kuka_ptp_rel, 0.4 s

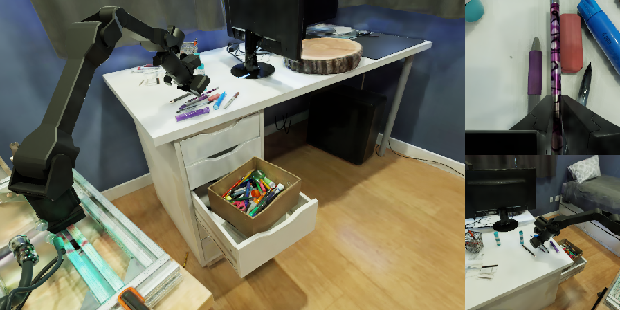R joints 27 144 115 -33 15 23, 547 228 38, 54 -2 -84, 0 -100 3, 4. Camera -35 -506 413, 58 58 -57, 67 -74 -7

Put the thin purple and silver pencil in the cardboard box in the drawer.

PTP_REL {A1 -0.26, A2 -3.77, A3 -3.24, A4 -0.47, A5 -0.11, A6 -0.25}
GRIP(0.0)
